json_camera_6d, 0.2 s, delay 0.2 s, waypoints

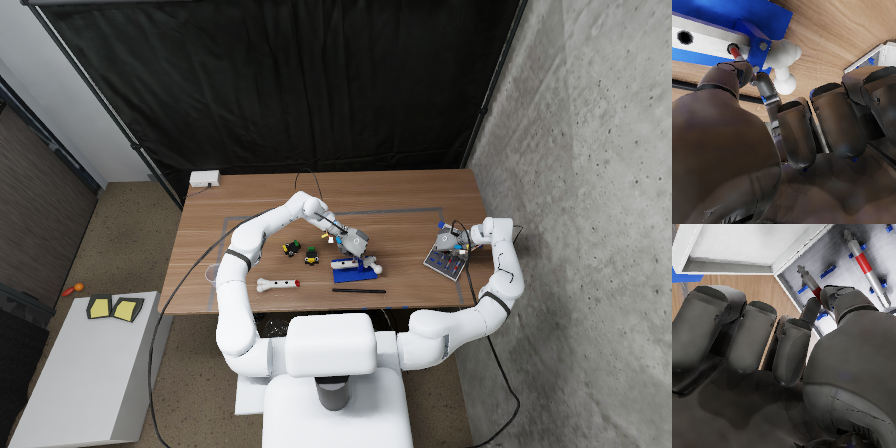R 463 124 1491, 31 32 89, 83 37 -42, 4, tips -55 -157 226, -54 -168 228, -30 -144 134, -9 -147 131, 10 -154 123. L 75 131 1417, 8 31 95, 98 15 -13, 5, tips -55 160 219, -55 174 221, -30 153 127, -9 155 123, 10 161 115. Camera 1392, -1 -54 -84
{"right": {"position": [0.463, 0.124, 1.491], "rotation": [0.470, -0.870, 0.152, 0.826, 0.372, -0.423], "gripper": 0.004, "thumb": [-0.055, -0.157, 0.226], "index": [-0.054, -0.168, 0.228], "middle": [-0.030, -0.144, 0.134], "ring": [-0.009, -0.147, 0.131], "little": [0.010, -0.154, 0.123]}, "left": {"position": [0.075, 0.131, 1.417], "rotation": [0.186, -0.939, 0.289, 0.979, 0.154, -0.130], "gripper": 0.005, "thumb": [-0.055, 0.160, 0.219], "index": [-0.055, 0.174, 0.221], "middle": [-0.030, 0.153, 0.127], "ring": [-0.009, 0.155, 0.123], "little": [0.010, 0.161, 0.115]}}

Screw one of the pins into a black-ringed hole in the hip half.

{"right": {"position": [0.463, 0.124, 1.491], "rotation": [0.478, -0.865, 0.150, 0.822, 0.381, -0.424], "gripper": 0.001, "thumb": [-0.055, -0.157, 0.227], "index": [-0.054, -0.168, 0.228], "middle": [-0.030, -0.144, 0.134], "ring": [-0.009, -0.147, 0.131], "little": [0.010, -0.154, 0.122]}, "left": {"position": [0.071, 0.135, 1.421], "rotation": [0.195, -0.937, 0.289, 0.979, 0.166, -0.122], "gripper": 0.018, "thumb": [-0.058, 0.155, 0.221], "index": [-0.057, 0.178, 0.222], "middle": [-0.030, 0.153, 0.127], "ring": [-0.009, 0.155, 0.123], "little": [0.010, 0.161, 0.115]}}
